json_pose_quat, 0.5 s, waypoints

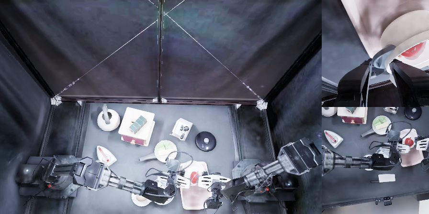R 17 -234 62, 45 18 -87, 4 98 22, 26. L 36 -106 63, 66 -36 -66, 27 93 -24, 24. Camera -220 1 1242, 45 -1 -89, 2 -100 2
{"right": {"position": [0.017, -0.234, 0.062], "rotation": [0.230, 0.044, 0.967, 0.101], "gripper": 0.026}, "left": {"position": [0.036, -0.106, 0.063], "rotation": [0.378, 0.079, 0.907, -0.168], "gripper": 0.024}}

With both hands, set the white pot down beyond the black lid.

{"right": {"position": [0.070, -0.253, 0.179], "rotation": [0.227, 0.049, 0.967, 0.107], "gripper": 0.000}, "left": {"position": [0.091, -0.126, 0.182], "rotation": [0.375, 0.081, 0.907, -0.172], "gripper": 0.001}}
